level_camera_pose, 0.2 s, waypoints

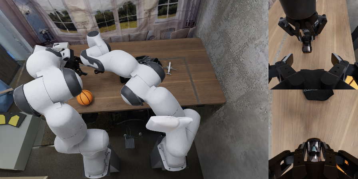R -259 950 744, -3 100 -1, 26 0 -96, 35. L -355 883 696, 65 73 19, 23 5 -97, 85. Camera 1129, -1 86 51, 100 1 0
R435737436497600499526500404035 L411721424565573519523505403085

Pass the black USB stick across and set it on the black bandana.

R437736433493600499521500402000 L412722427564576512518501402085
